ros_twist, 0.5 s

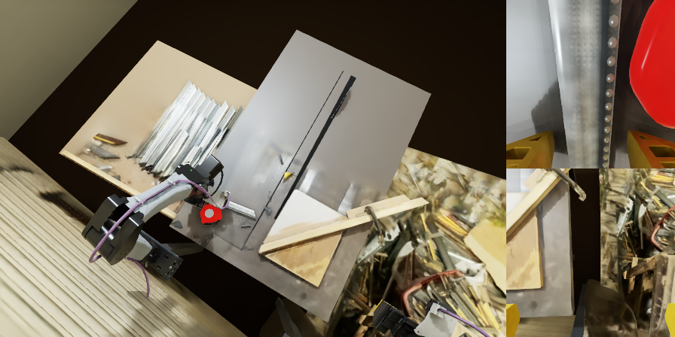R 273 -350 302, 44 0 -90, 3 -100 1, 93. L 260 279 13, -3 1 -100, -98 -21 3, 44. Camera 225 40 1017, 21 14 -97, 55 -83 0

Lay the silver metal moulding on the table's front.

right_twist: {linear: {x: 0.000, y: 0.000, z: 0.000}, angular: {x: 0.00, y: 0.00, z: 0.00}}
right_gripper: {position: 0.093}
left_twist: {linear: {x: 0.003, y: 0.000, z: 0.012}, angular: {x: 0.01, y: 0.01, z: 0.00}}
left_gripper: {position: 0.044}
